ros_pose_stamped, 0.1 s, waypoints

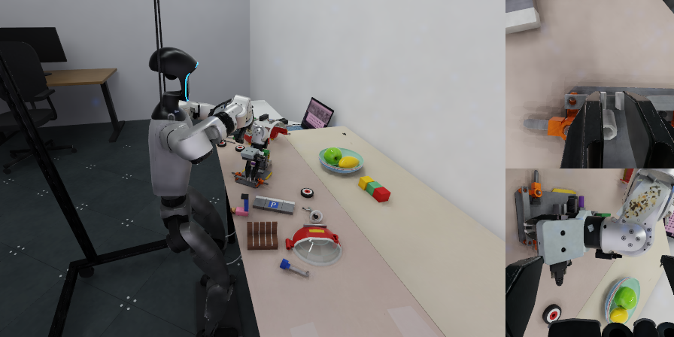R 224 -72 247, 21 64 -74, 48 59 65, 81. L 248 -43 41, -32 -38 -87, -77 63 1, 16. Camera 69 -845 587, 20 83 -53, 97 -23 0
right_pose: {position: {x: 0.2241, y: -0.0723, z: 0.2471}, orientation: {x: 0.271, y: 0.892, z: 0.362, w: 0.006}}
right_gripper: {position: 0.0809}
left_pose: {position: {x: 0.2476, y: -0.0428, z: 0.0410}, orientation: {x: 0.414, y: -0.872, z: 0.107, w: 0.237}}
left_gripper: {position: 0.0156}

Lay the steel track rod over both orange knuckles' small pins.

right_pose: {position: {x: 0.2238, y: -0.0723, z: 0.2471}, orientation: {x: 0.270, y: 0.891, z: 0.365, w: 0.005}}
right_gripper: {position: 0.0815}
left_pose: {position: {x: 0.2474, y: -0.0434, z: 0.0367}, orientation: {x: 0.412, y: -0.873, z: 0.112, w: 0.237}}
left_gripper: {position: 0.0000}
